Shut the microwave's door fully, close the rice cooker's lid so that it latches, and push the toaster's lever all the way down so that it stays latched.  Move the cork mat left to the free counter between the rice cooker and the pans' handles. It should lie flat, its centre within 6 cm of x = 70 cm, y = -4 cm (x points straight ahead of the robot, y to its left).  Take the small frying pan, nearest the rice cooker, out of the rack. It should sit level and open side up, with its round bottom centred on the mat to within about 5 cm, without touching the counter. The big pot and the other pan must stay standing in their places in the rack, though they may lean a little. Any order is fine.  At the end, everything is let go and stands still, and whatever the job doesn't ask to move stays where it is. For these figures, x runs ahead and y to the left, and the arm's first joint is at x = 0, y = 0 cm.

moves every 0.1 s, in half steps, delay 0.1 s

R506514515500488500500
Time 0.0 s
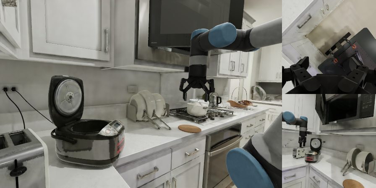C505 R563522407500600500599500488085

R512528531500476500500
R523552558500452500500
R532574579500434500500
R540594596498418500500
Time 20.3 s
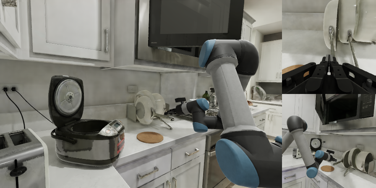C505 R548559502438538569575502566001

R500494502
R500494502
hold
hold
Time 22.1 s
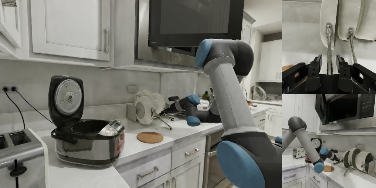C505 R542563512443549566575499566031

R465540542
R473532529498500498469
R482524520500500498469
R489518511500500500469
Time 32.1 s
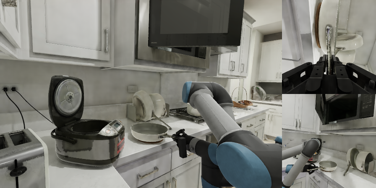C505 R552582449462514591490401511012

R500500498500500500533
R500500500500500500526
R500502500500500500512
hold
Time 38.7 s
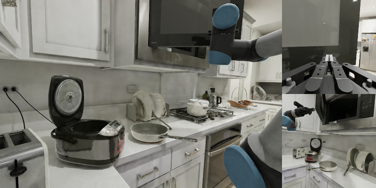C505 R603437435547491588588500452001

hold
hold
hold
hold
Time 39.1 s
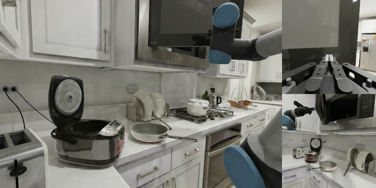C505 R604436435547491588588500452001

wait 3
R503504524
R505504546
R507502558
R510500563
R508500582500494500499
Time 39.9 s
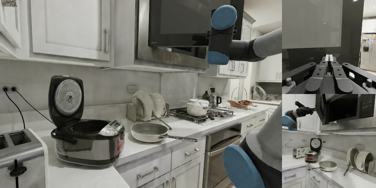C505 R604437439547491588588500453001

R506498600500488500499
R505498626500482500499
R503498647500478500499
R501498659500476500499
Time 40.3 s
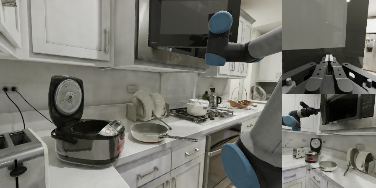C505 R604437450544491590590500456001

R498498665502474500499
R490498666502474500499
R481498663502474500499
R473498660500476500499
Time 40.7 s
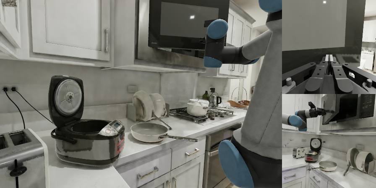C505 R603437470534491594594500466001

R464498655500476500499
R462498650500478500499
R459500644500478500499
R464500621500480500499
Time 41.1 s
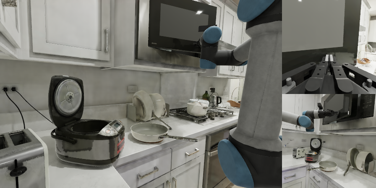C505 R599437488524491597597500476001

R466500599500484500499
R472498572502488500499
R478498551502492502499
R486498534
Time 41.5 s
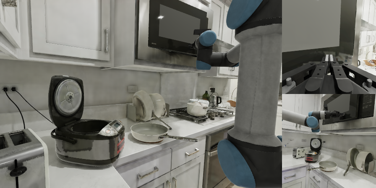C505 R595437502517491598599500483001

R488498522
R492498515500496500499
R493498511
R495498509
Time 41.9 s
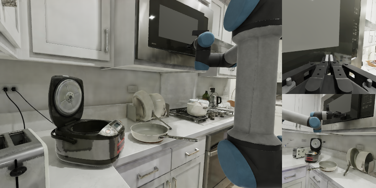C505 R593437504516491598599500484001

R495498509
R495498509
R495498509
R495498511
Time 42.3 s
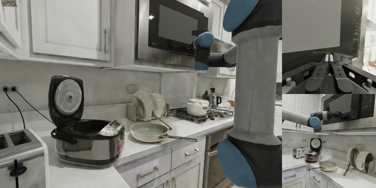C505 R593437505515491598599500485001

R493498513500498500499
R492498515
R490498517500496500499
R490498517
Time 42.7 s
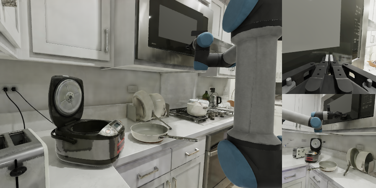C505 R592437507514491599599500486001

R490498519
R490498517
R492498515500496500499
R493500513
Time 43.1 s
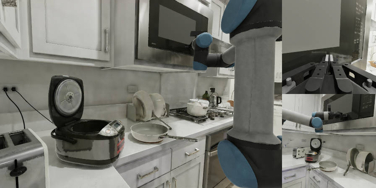C505 R591437509513491599599500487001

R493500511
R495500509
R497500506
R500500500
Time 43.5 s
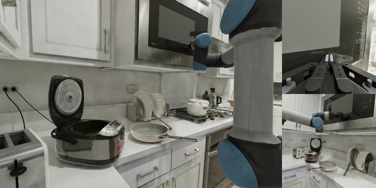C505 R590437510512491599599500488001

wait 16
R501500472
R504502445
R501506405
R501508373
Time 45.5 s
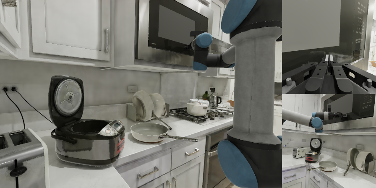C505 R590437506512491599599500488001

R476518350496490498499
R450526337492484499499
R414536333488472497499
R382546335483464496499
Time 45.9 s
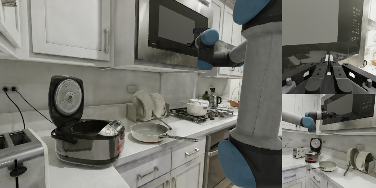C505 R587439491509493599600500491001

R358554338481458496499
R344558341479454494499
R338560342477452495499
R334560343477450495499
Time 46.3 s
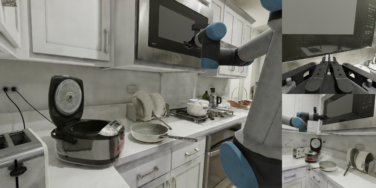C505 R571444472493500600600498507001

R332560343477450495499
R330562345477448495499
R327562348477448493499
R323564352477446491499
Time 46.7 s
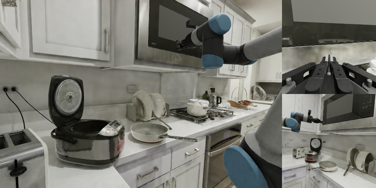C505 R551451453472509596596498528001

R318566359474444487499
R314566363474442485499
R309568372474440481499
R306568378475438479499
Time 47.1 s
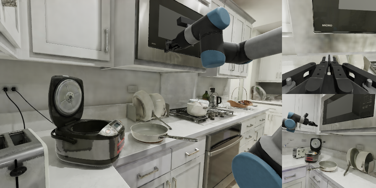C505 R526460435449522583585498552001

R301568387475436477499
R298568393475434473499
R295570402474432471499
R293570406474430469499
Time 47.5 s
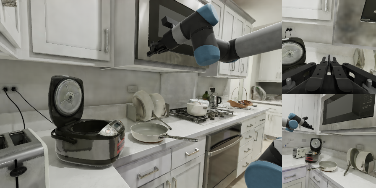C505 R505467423434534567571497571001

R298568411476432471499
R303566417476432471499
R330556428479442474499
R358548440483452478499
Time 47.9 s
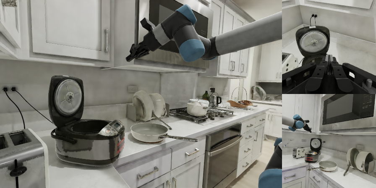C505 R481476412424549543547497588001

R402532457488466485499
R440520473493478491499
R468510486495488495499
R485506494498494498499
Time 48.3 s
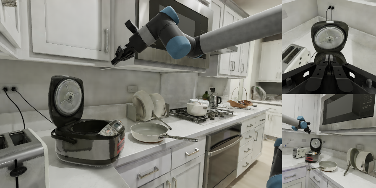C505 R468480407422557527533500595001

R494502497
hold
hold
hold
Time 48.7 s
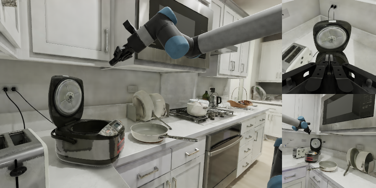C505 R466481406422557525531500595001

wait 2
R477502507500504498499
R451504512498508496499
R408510523497514492499
R371514532495518491499
R340518539495522489499
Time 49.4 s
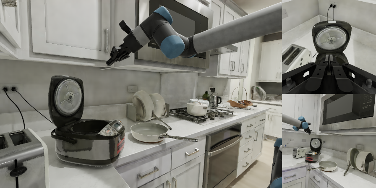C505 R461481407423559527533500594001

R318522542494526487499
R304524546494528487499
R298526546492528485499
R298526546492526487499
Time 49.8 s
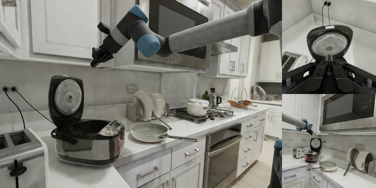C505 R440483413430563532542501591001

R300526546494526487499
R304526546495522489499
R308526547495518491499
R314526548497514492499
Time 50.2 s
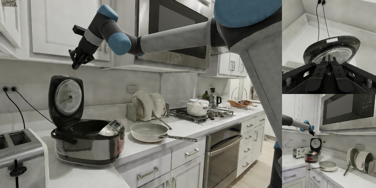C505 R416486418437568537551501586001

R318526548497510494499
R340538547497504494499
R362552545497500494499
R410568537497496494499
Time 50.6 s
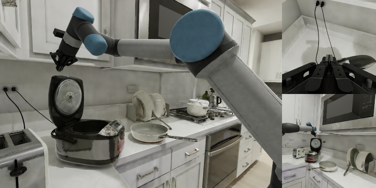C505 R392489425441570539555500583001

R449578530497492494499
R476564519498494496499
R491546513
R499528510
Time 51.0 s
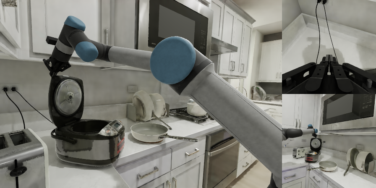C505 R386496428441572537553500585001

R501518508
R501512508
R501508506
R500504504
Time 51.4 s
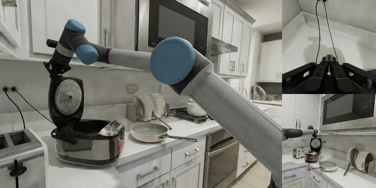C505 R385498428441572536552500585001

R500502504
hold
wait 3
R500496498
R500496498
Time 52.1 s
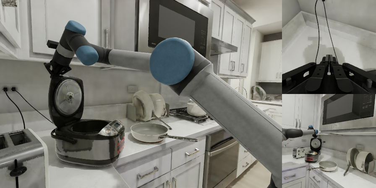C505 R386499429441572536553500585001

R500496498
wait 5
R514496498500498500499
R530492496500496498499
R544490495
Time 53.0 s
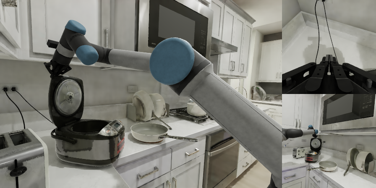C505 R386499429441572536552500585001

R554486494500494498499
R566484492498494498499
R575484491498494498499
R599492484498494498499
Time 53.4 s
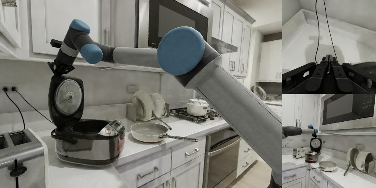C505 R391498428441573535551500586001

R620500480498492498499
R640512473498492496499
R653524470498490496499
R661540469497490492499
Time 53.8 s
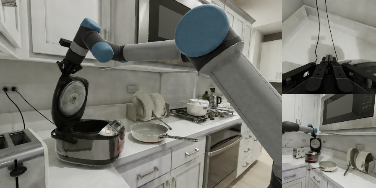C505 R404498425441574532548501588001

R665558466497490490499
R661578465494490487499
R655594461492488483499
R644610459491488479499
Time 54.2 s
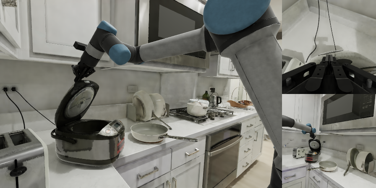C505 R422503421442576528544500590001

R634624458489488475499
R618632460489488473499
R606638461488488471499
R588638465488488471499
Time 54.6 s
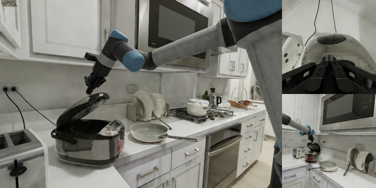C505 R440519415449584521539500592001

R577636469488486471499
R561620475489488475499
R548604480492490481499
R535580486494494487499
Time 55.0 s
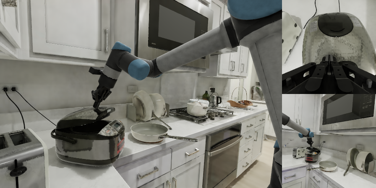C505 R448534412458589515534500594001

R525562491497496490499
R516546496497498494499
R510534499
R508528499
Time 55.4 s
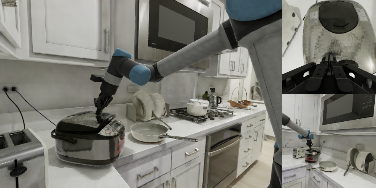C505 R450540411460591514532500595001

R506524499
R506524499
R504522500
R504522500
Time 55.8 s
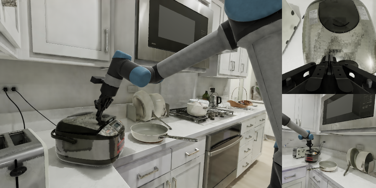C505 R450542411461591513532500595001

R504522500
R504518500
R502514500
R502512500
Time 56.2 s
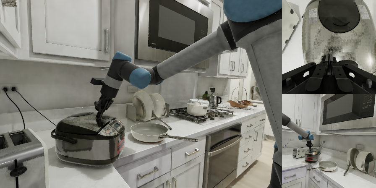C505 R451543411461591513532500595001

R502510500
R502510500
R502508500
R502508500
R502508500
R502508500
R502508500
R502508500
R502506500
R502506500
R502506500
R502506500
R499486488
R495464474
R490438449
R485416427
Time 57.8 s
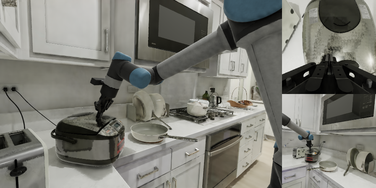C505 R450543410462591513532500595001

R476422386
R470434354
R463456325
R459474306
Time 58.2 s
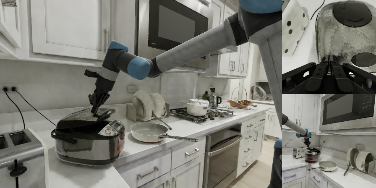C505 R448534398462592513532500595001

R455486294
R454494288
R456502286502502504499
R456508286503502506499
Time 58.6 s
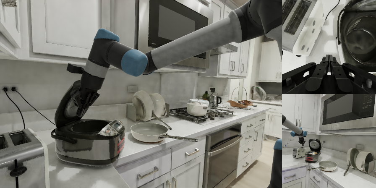C505 R442532374462592513532500595001

R454526288506508513499
R455544292508512519499
R457566306512520529499
R460582319514524535499
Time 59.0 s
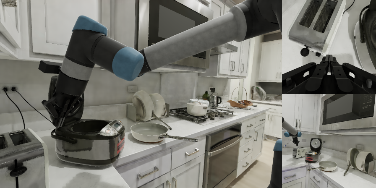C505 R436535349458589516535499594001

R468580351514524535499
R475574376512522531499
R486554415509516523499
R494536446506510515499
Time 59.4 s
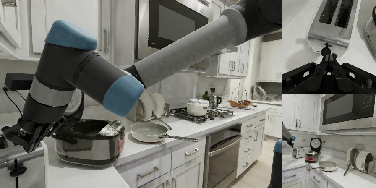C505 R432544330449582526544499590001

R498520470503504508499
R500512486
R501508494
R502506496
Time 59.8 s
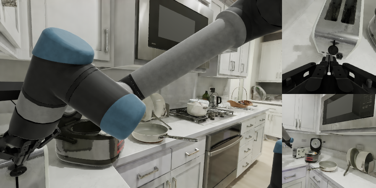C505 R431547326446579529547500589001

R502504498
hold
hold
hold
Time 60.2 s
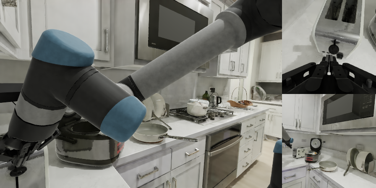C505 R431548325446579528546500589001

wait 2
R484502516
R467506530
R451514544
R440520556
R447530549
R458538539
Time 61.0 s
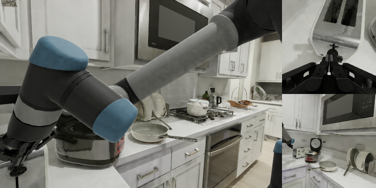C505 R427549329446579528546500589001

R471546528
R482550518
R489560511
R493568509
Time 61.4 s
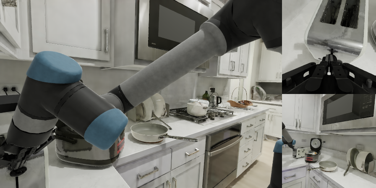C505 R423555332446579528546500589001

R497578506
R499586506
R499584506
R499578506
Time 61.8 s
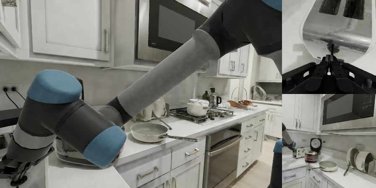C505 R422563332445579528546500589001

R499564506
R501552506
R501538506
R501528506
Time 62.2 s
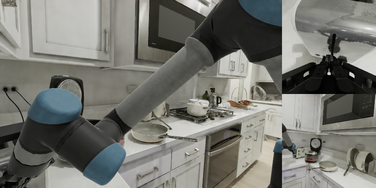C505 R422571332445579528546500589001

R501522506
R501520506
R501516506
R501512506
